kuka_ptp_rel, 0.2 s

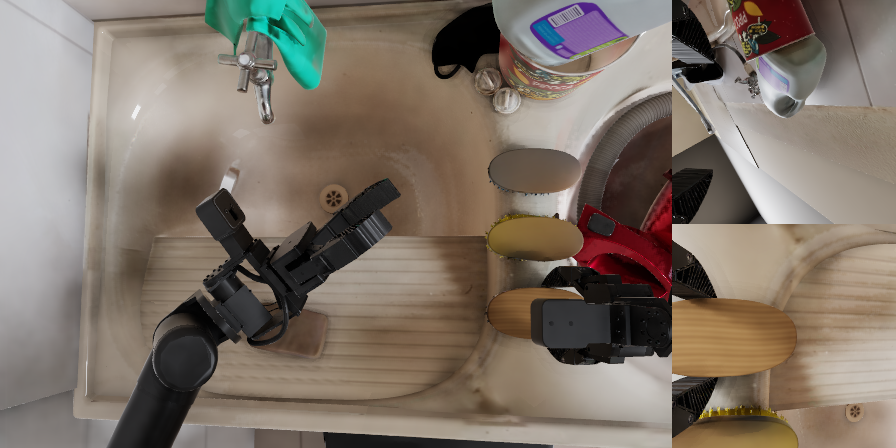R joints -30 -67 58 -145 -12 62 45, 258 -152 20, 0 35 -94, 100 1 1, 66. L joints 11 35 -14 -111 92 24 -35, 386 51 195, 49 -82 31, -48 4 88, 91. Camera 294 5 857, 10 16 -98, 1 -99 -16

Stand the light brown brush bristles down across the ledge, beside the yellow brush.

R: PTP_REL {A1 -0.10, A2 0.34, A3 0.08, A4 -0.13, A5 -0.09, A6 1.10, A7 -0.09}
R: GRIP(78.9)
